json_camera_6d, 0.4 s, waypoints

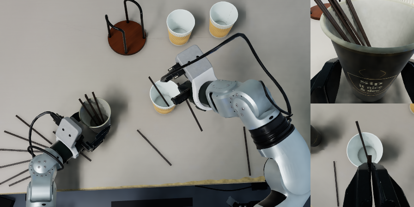R 57 -33 816, -43 -15 89, 80 -52 30, 3. L -139 39 935, 63 -61 48, 76 62 -22, 61. Camera 939, 0 -32 -95
{"right": {"position": [0.057, -0.033, 0.816], "rotation": [-0.415, -0.845, -0.338, 0.802, -0.515, 0.304], "gripper": 0.003}, "left": {"position": [-0.139, 0.039, 0.935], "rotation": [0.160, -0.503, -0.850, 0.756, 0.616, -0.221], "gripper": 0.061}}

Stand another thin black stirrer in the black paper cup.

{"right": {"position": [-0.026, -0.058, 0.771], "rotation": [-0.348, -0.739, -0.577, 0.681, -0.622, 0.386], "gripper": 0.000}, "left": {"position": [-0.139, 0.039, 0.935], "rotation": [0.160, -0.503, -0.849, 0.756, 0.616, -0.222], "gripper": 0.058}}
